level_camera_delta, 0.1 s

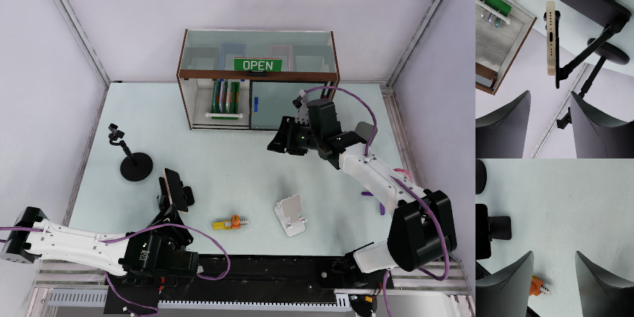R 97 773 496, -60 61 53, 79 56 25, 40. L -208 821 316, 11 61 78, -81 51 -28, 39. Camera 955, -2 86 51, 100 2 0

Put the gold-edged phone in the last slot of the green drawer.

R500501501500500499499 L500500500500500500501
